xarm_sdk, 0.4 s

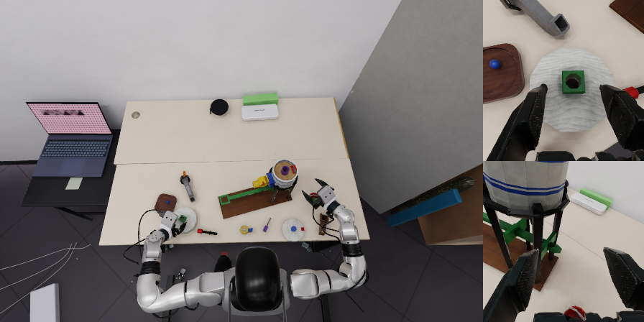R 346 -233 197, 80 53 -28, 59 -78 20, 69. L 249 315 71, 62 -33 -71, -46 -89 0, 54. Camera 20 39 1116, 44 0 -90, -2 -100 -1
right.set_servo_cartesian([345.9, -233.2, 196.8, 144.4, -69.7, 71.2])
right.set_gripper_position(713)
left.set_servo_cartesian([249.5, 314.9, 70.8, 179.9, -44.9, -27.6])
left.set_gripper_position(561)

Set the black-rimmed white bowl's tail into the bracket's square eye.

right.set_servo_cartesian([345.8, -233.2, 196.9, 144.2, -69.8, 71.3])
right.set_gripper_position(725)
left.set_servo_cartesian([254.6, 310.5, 56.8, 179.1, -44.3, -26.4])
left.set_gripper_position(569)
